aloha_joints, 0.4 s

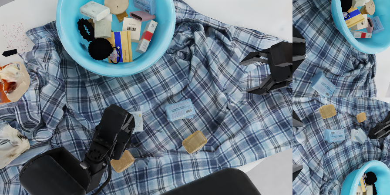R joints -11 -91 50 -111 -38 -8 38, 299 -289 143, 13 69 -71, 98 -18 0, 65. L joints -1 42 -36 -139 47 62 21, 303 42 115, 48 -49 -73, -71 -71 1, 22. Camera 153 36 1093, 19 -7 -98, -33 -94 0
[-0.017, 0.734, -0.620, -2.429, 0.821, 1.079, 0.360, 0.21, -0.193, -1.592, 0.871, -1.939, -0.671, -0.138, 0.655, 0.61]

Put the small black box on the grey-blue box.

[-0.028, 0.725, -0.701, -2.328, 0.725, 0.983, 0.310, 0.00, -0.193, -1.592, 0.871, -1.939, -0.671, -0.138, 0.655, 0.61]
